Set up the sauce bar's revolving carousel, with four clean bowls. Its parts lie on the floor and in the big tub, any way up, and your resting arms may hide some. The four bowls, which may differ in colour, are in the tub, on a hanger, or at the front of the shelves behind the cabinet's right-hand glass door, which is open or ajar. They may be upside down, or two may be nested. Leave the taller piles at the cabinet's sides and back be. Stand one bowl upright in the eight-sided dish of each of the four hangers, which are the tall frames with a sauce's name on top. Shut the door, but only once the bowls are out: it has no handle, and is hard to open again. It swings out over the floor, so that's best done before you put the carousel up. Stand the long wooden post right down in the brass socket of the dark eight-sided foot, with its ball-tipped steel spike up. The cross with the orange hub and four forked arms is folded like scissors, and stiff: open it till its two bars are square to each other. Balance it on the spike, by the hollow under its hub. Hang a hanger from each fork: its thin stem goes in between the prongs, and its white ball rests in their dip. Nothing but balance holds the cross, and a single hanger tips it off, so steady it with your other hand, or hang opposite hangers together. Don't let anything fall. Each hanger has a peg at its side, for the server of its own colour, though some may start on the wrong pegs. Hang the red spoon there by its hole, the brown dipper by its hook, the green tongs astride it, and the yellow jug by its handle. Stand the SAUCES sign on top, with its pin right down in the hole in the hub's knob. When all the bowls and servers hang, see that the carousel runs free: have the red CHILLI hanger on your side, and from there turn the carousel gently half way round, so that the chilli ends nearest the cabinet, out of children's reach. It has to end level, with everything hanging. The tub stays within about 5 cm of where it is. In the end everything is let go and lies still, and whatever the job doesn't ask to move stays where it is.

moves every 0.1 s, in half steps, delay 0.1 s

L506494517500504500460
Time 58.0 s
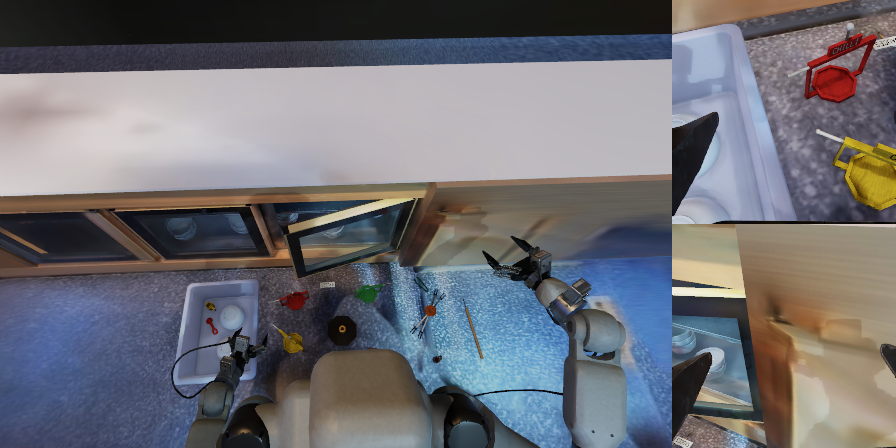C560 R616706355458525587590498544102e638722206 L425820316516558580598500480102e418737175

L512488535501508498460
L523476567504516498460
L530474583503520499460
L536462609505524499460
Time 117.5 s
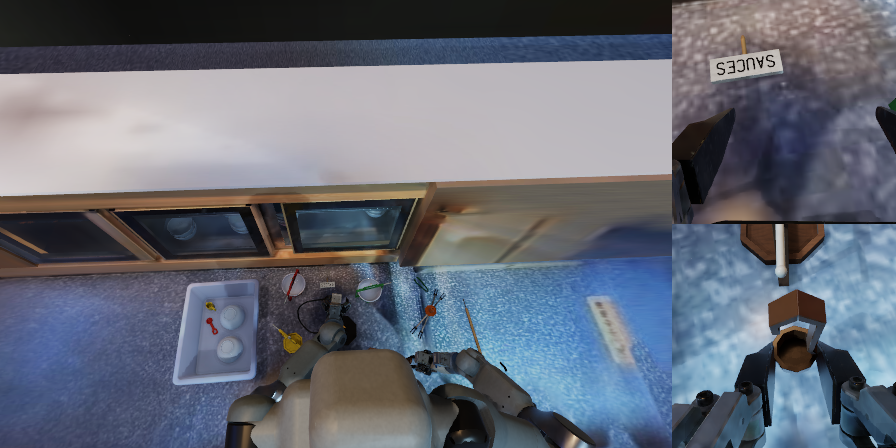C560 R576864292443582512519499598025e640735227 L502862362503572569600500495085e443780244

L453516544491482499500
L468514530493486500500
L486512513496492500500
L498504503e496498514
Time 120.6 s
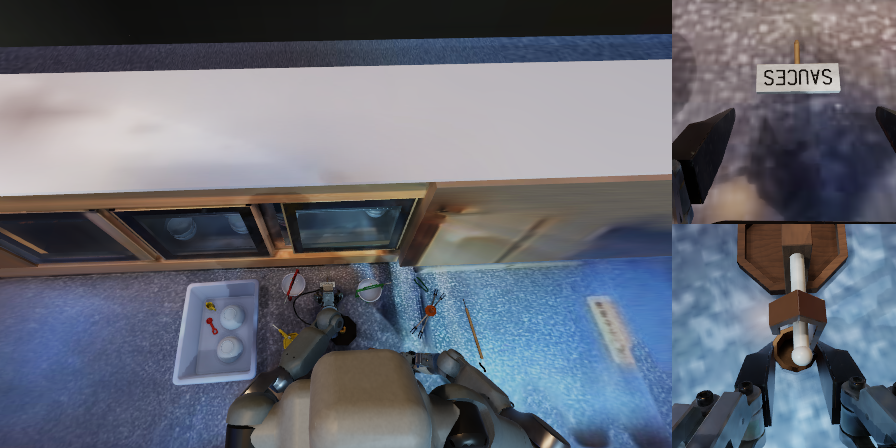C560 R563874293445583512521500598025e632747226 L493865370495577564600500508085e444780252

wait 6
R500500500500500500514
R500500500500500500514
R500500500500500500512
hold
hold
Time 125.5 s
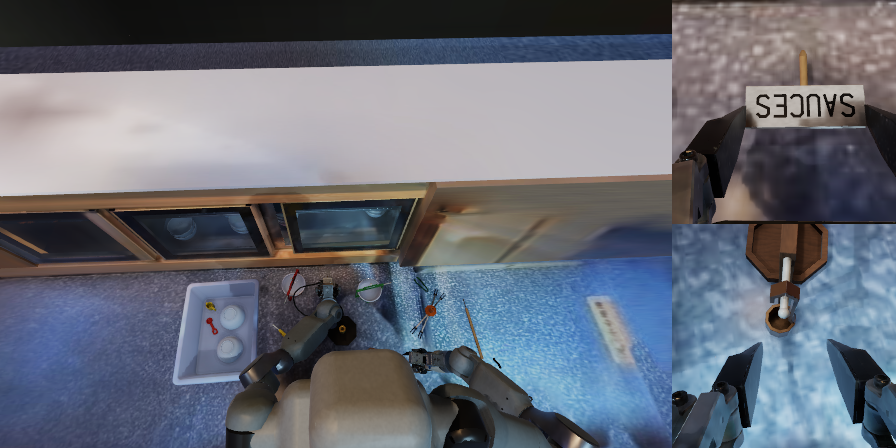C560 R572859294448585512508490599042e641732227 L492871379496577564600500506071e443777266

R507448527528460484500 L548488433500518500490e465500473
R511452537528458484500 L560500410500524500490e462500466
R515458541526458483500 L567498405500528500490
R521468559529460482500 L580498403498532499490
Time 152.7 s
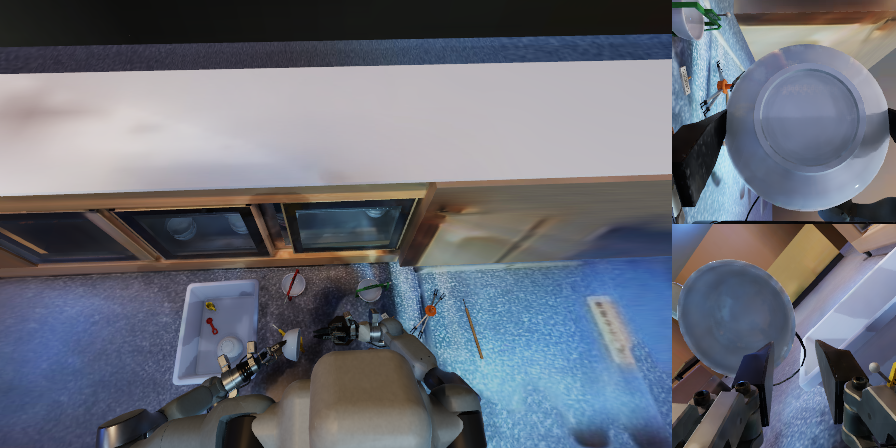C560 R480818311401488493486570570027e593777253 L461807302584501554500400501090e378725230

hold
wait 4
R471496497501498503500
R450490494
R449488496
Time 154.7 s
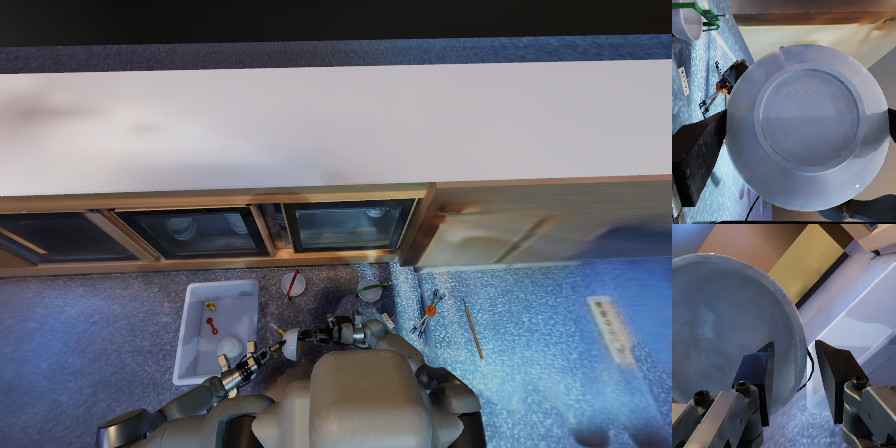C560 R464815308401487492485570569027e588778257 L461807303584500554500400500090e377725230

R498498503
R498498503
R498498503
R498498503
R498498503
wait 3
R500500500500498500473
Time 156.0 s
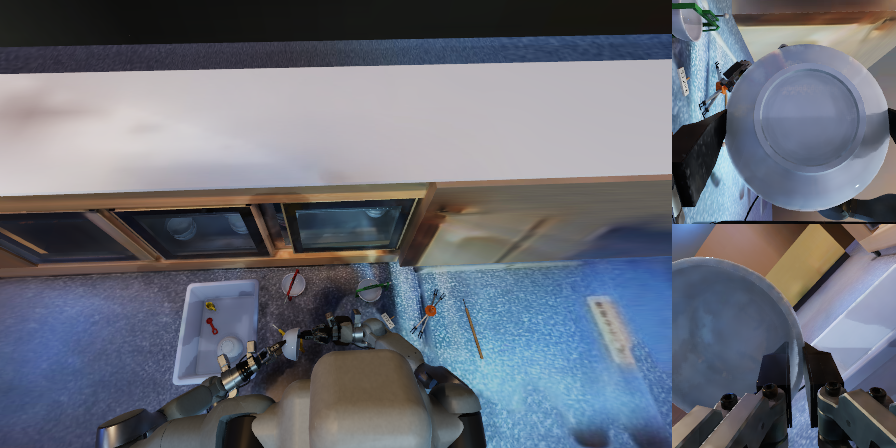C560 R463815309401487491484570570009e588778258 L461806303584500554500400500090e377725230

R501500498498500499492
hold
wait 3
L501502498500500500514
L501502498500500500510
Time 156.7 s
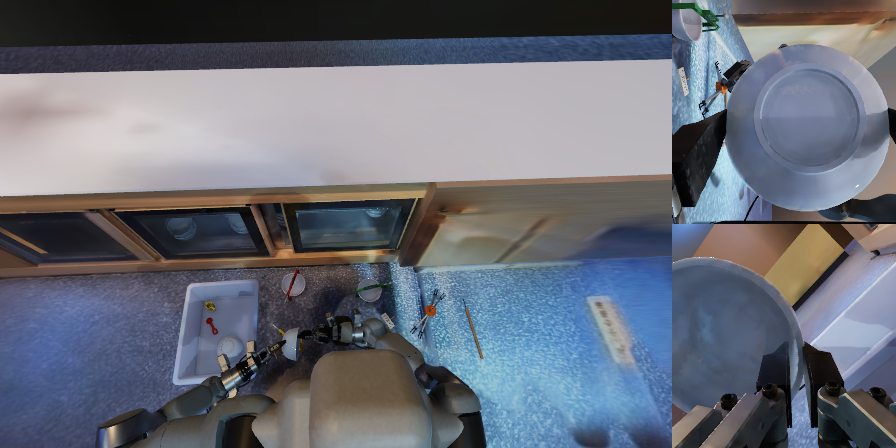C560 R463815309401487491485570570009e588778258 L461806303584500554500400500090e377725230

L500500500500500500509
hold
hold
hold
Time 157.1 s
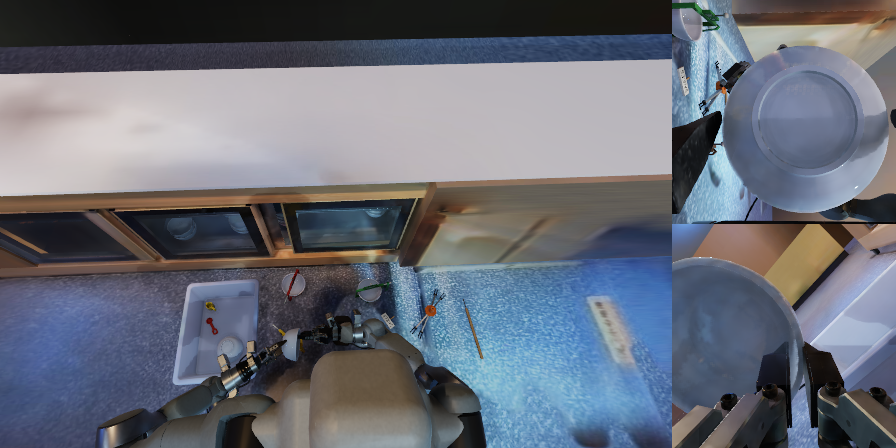C560 R463815309401487491485571569009e588778258 L461806303584500554500400500099e377725230

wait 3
L486500492
L471500486
R512504512501500494492 L451508476
R524510523502500489492 L443510471498500503500
R540520542502498480492 L438522475498500515500
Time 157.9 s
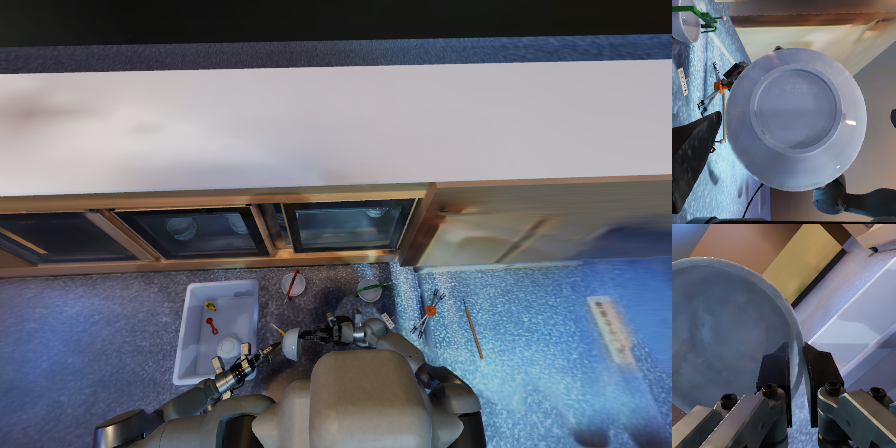C560 R465816310401489491486571569009e590777258 L455806300584499554499400499099e377723230

R549524554501498475492 L437530482498500524500
R570530571501500466492 L432542490499500537500
R582536578503498460492 L429550495502500545500
R596538577504498454492 L428550500502500548500e487446506
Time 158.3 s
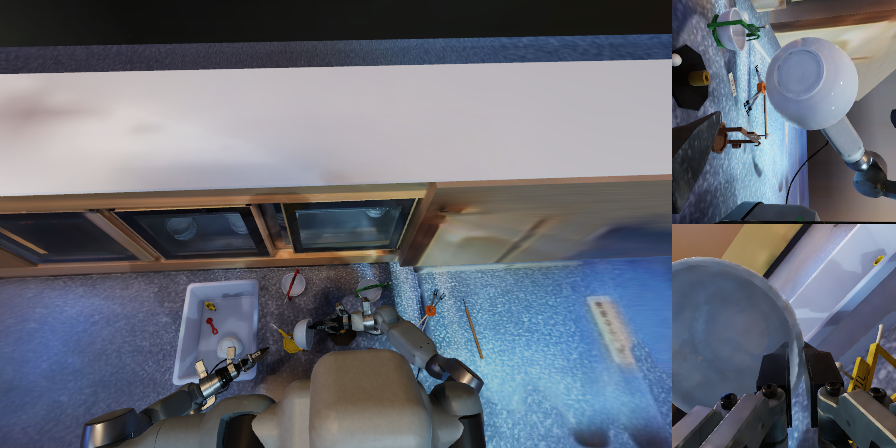C560 R477823321401510490501573569009e599773264 L441813298582517554520402500099e374715231

R602540571505498452492 L431552499501500549500
R608544549503498451492 L431550499501500549500
R612548535502498448492 L431548499501502549500
R610546525502496448492 L431550499501502549500
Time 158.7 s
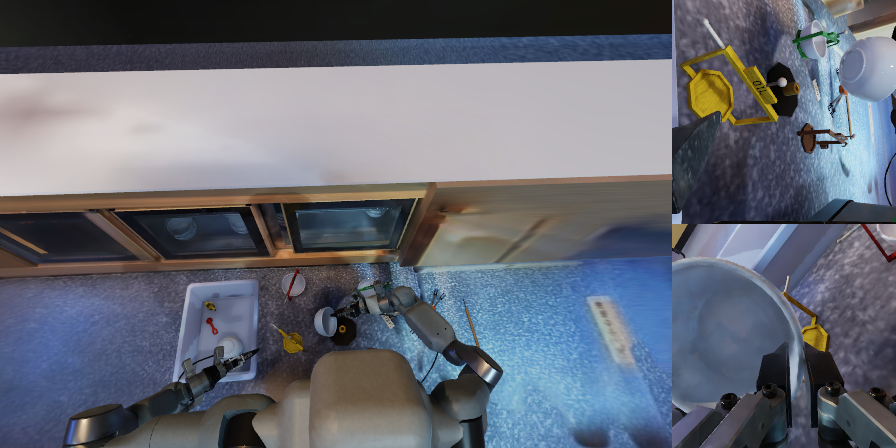C560 R496831333409540489522568570009e609765271 L428823298572542555551414499099e372705233

R604542524501496450492 L432550497501502549500
R596538522501496454492 L433552496501500549500
R591538518502496457492e558392587 L433550496501500549500
R592540510502496457492 L434550494502502548500
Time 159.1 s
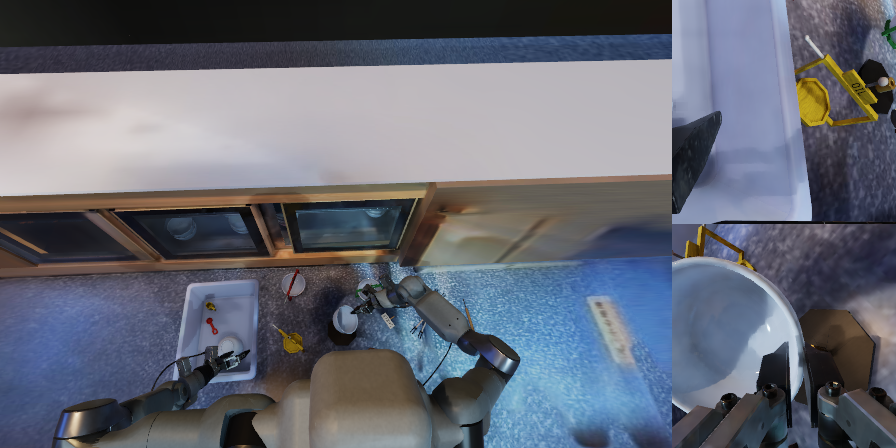C560 R520841338431572488545555570009e620752279 L410836299549567556582443497099e371698236

R590538501503494460492 L435550497502502548500
R586536488502494462492 L434550498501500547500
R588536484502496462492 L441548498502498545500
R594538469501496459492 L450540503503500539500
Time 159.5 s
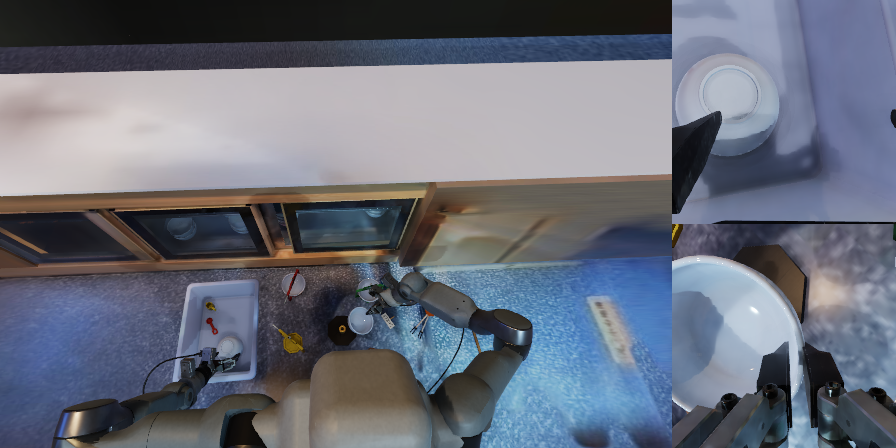C560 R537849338454588488558540571008e625733294 L394846299522580556597477495099e371699236

R599540458500496456492e489418558 L462534501501500531500
R587532458499494462492e485436549 L469524501501500522500
R571526465501494470492 L478518501501500514500
R554520478501496478492 L487510499500498507500
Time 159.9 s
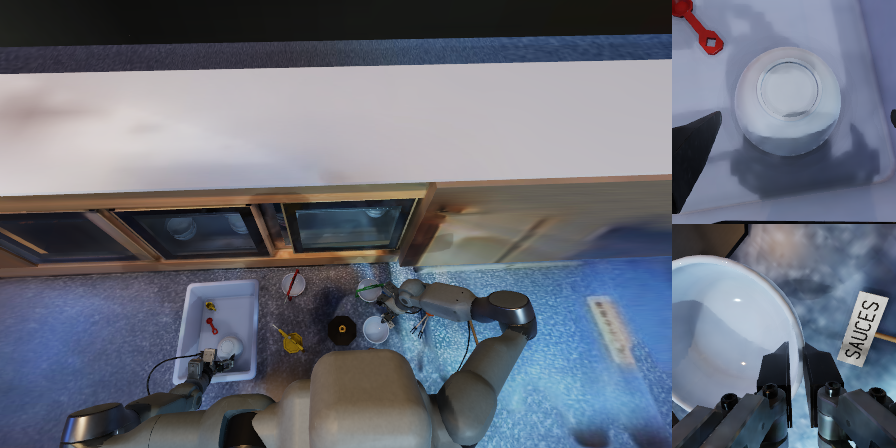C560 R555856331478597488565523572008e624720303 L386852299505582557600498495099e372703234

R540514479498498483492e484478523 L496504500
R520506493501498491492
R511502502
R505502503
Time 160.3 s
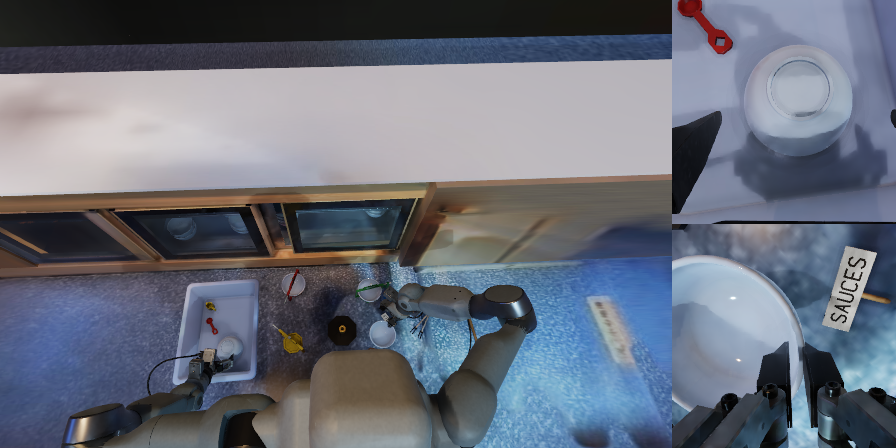C560 R560858327487598487566518573008e622716306 L385853299503582557600500495099e372704233

R505500503
R505500503
R505502503
R507502504
R507502504
R507502504
R507502504
R507502504
R505500503
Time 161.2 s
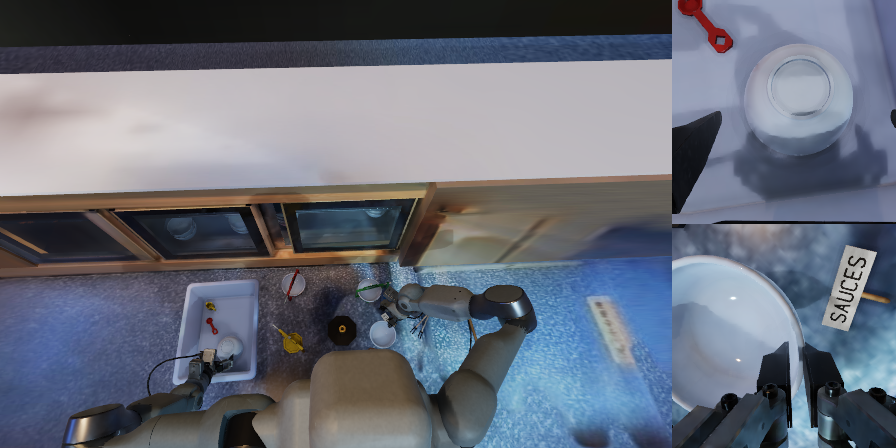C560 R561858327487598488566518573008e622716307 L385853299503582557600499496099e372705233

R502500504
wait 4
R477516489497498501492
R456534477
R458532473495498501492
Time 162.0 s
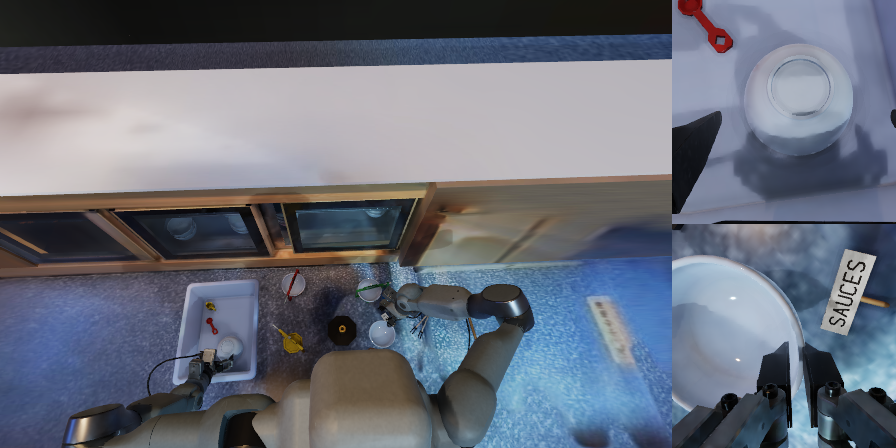C560 R559860327488598488565517574008e621717308 L385853299503582557600499496099e372705233

R477520456e478502517
R487512446e488492512
R495506453
R491502456
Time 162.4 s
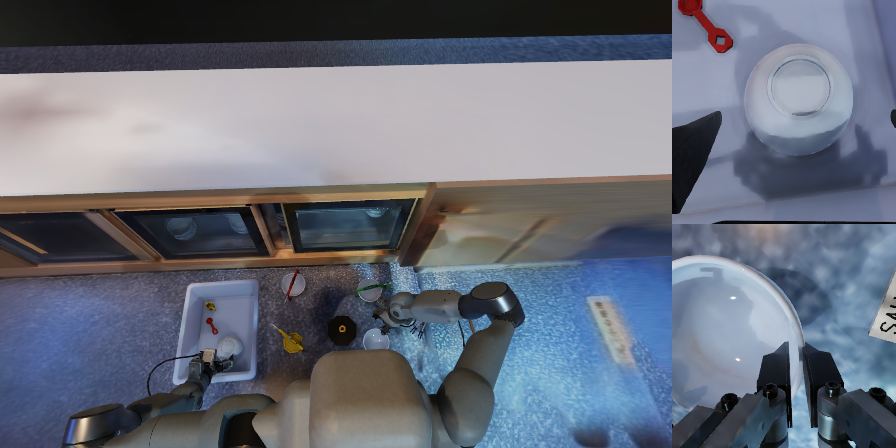C560 R554864319488598486565519573008e616719311 L385853299503582557600499496099e372705233

R489502459e492490509
R490502450e486486515
R496502463
R496504472
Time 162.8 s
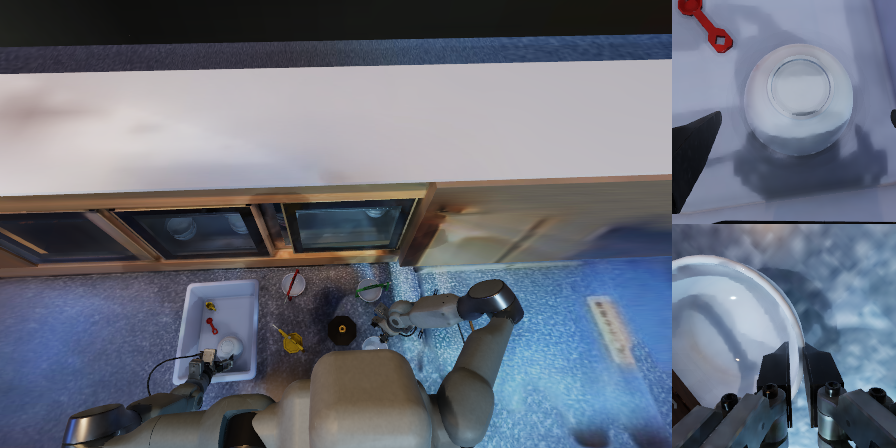C560 R552864312488598486565519574008e615718312 L385853299503582557600499496099e372705233

R493504473
R496504472e480488518
R495504476e475484523
R503500488
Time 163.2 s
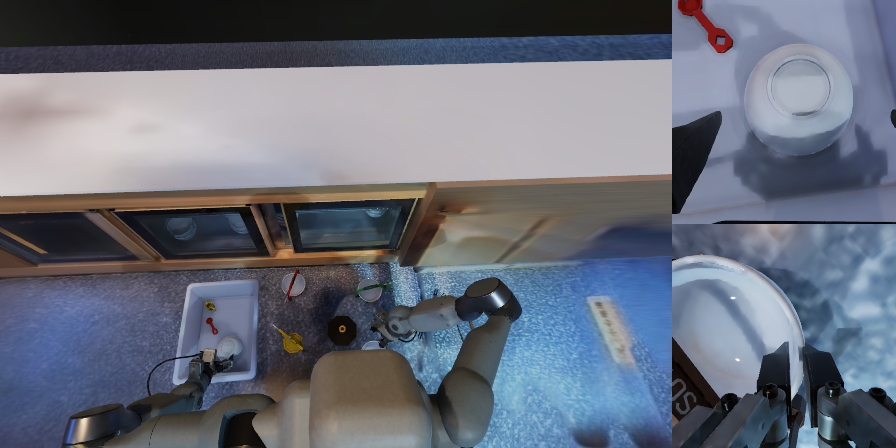C560 R551865307487598485565519573008e613718313 L385853299503582557600499496099e372705233

R501506494
R499512497
R500516496e477498516
R500510493e480494514
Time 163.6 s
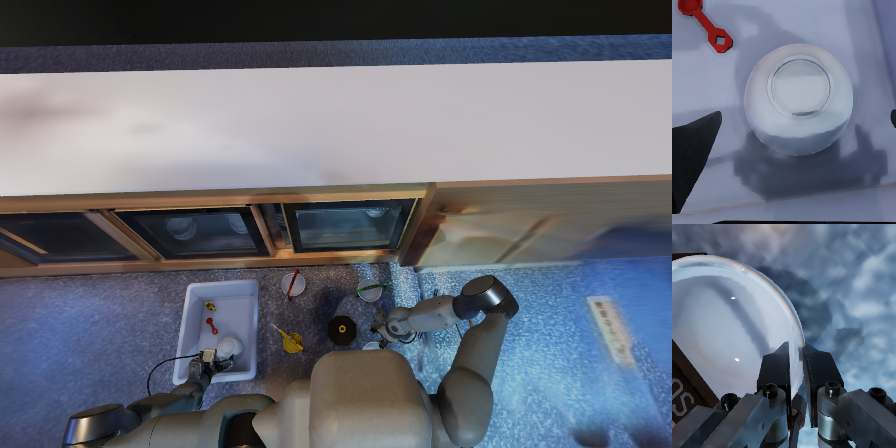C560 R551867307487598486565519573008e611717315 L385853299503582557600499496099e372705233

R504502498
hold
hold
hold
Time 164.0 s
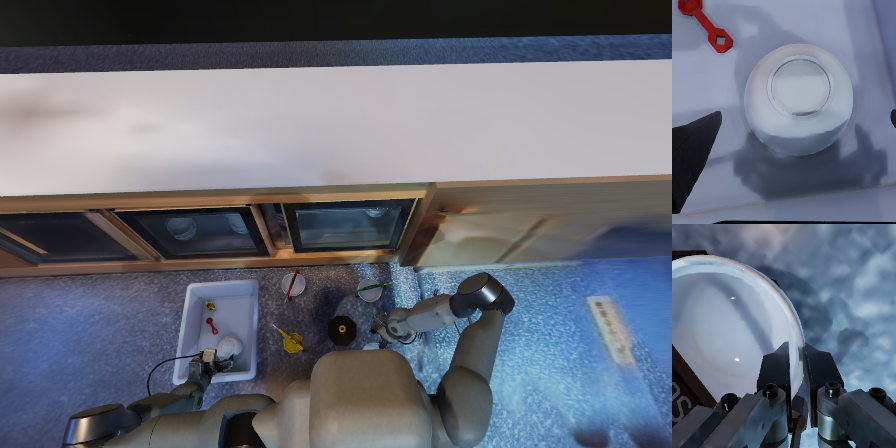C560 R551867306488598485565519574008e609717317 L385853299503582557600499496099e372705233

hold
R500500500500502500514
R500500500500502500514
R500500500500500500511
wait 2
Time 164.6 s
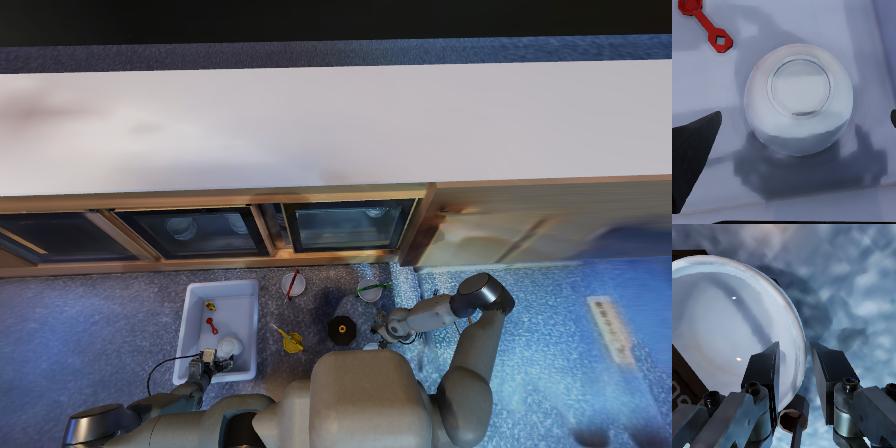C560 R551867306488598485565519573020e609717317 L385853299503582557600499496099e372705233

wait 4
R501484503 L501512505
R502468504 L502526513
R508450507 L501530519
R510440506502502501500 L496528523
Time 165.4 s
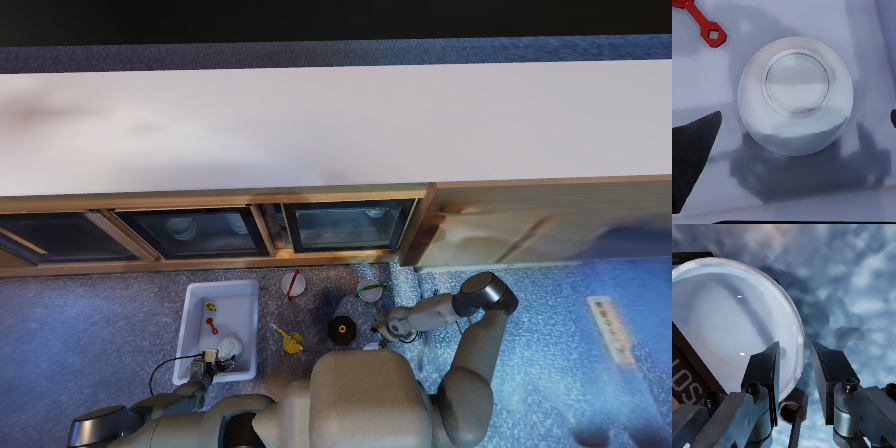C560 R551863307487598485565519573020e611713316 L386857300503582557600499496099e373709232

R528434507508506502500 L497526521
R542432504510510503500e556430468 L498524520
R558428499513514505500e573426446 L496520519
R567422500518516506500 L496520519
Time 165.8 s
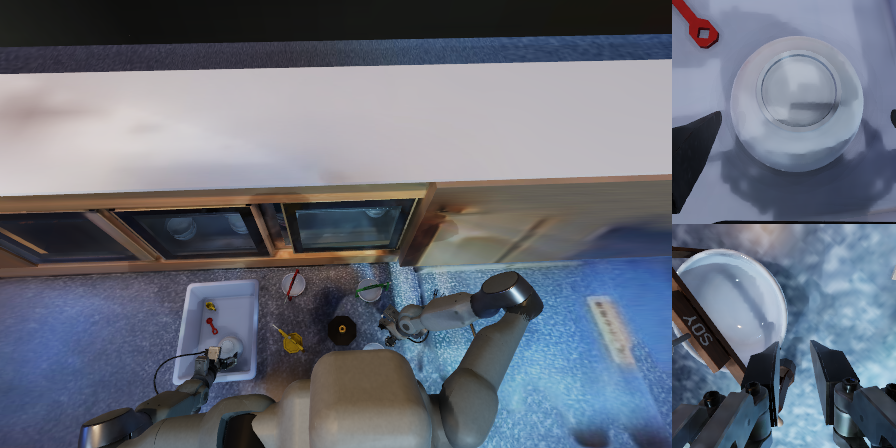C560 R558850309485599492569516571020e621702310 L386863303503582557600499496099e374716230

R563432495514516504500 L497518517
R547442495511514504500 L497516517
R534458501510510503500 L496514514
R524470498508508502500 L496514514
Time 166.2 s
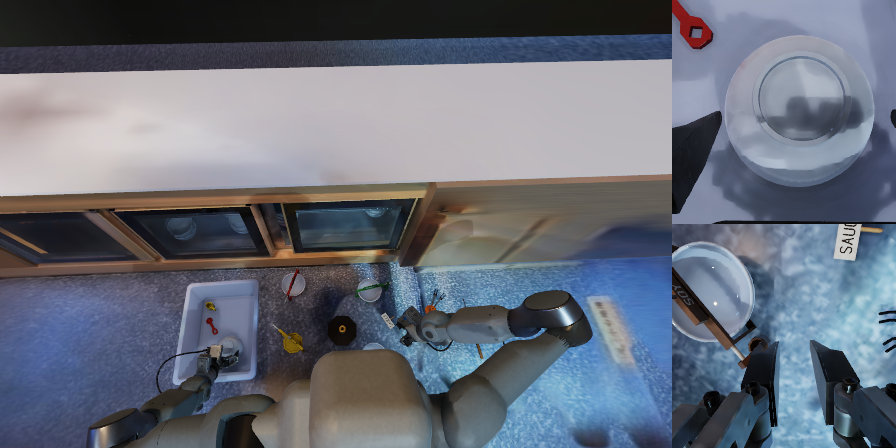C560 R570837309482598504575511565020e636691294 L386867305503582557600499496099e376721230

R512484500 L497514512
R502496497 L496514514
L497508510
L496500507
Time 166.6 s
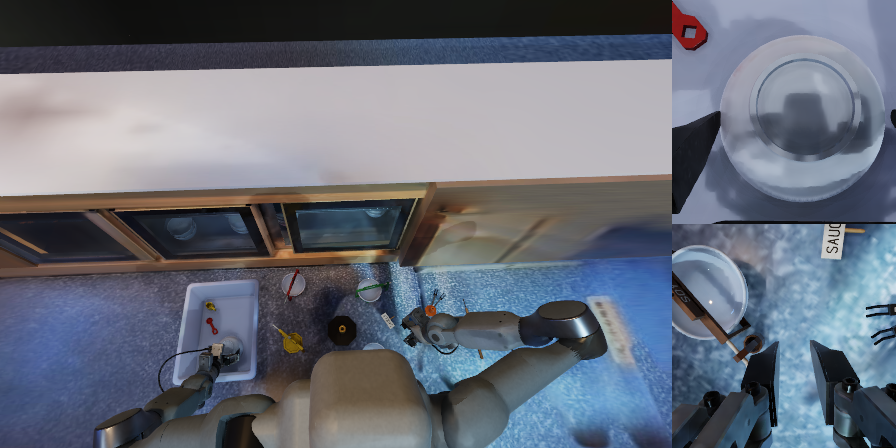C560 R572834309481598507577510564020e640689288 L386870307503582557600499496099e377724230

L498498503
L498498503
L498498503
L498498503
L498498503
L498498503
L498498503
hold
L499498502501502503460
